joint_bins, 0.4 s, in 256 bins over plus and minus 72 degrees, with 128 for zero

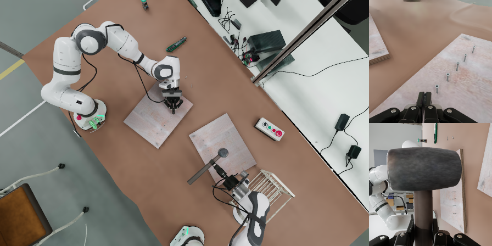R joints -35 -1 46 -147 89 107 -56, 385 -199 252, -6 96 -26, 4 -26 -97, 27. L joints 30 55 -53 -118 -13 130 124, 405 185 48, -52 -66 -55, -77 63 -3, 5. Camera 325 -31 1357, 7 9 -99, 78 -62 0

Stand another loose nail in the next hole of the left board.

128 128 128 128 128 128 128 0 127 130 129 129 129 129 129 0
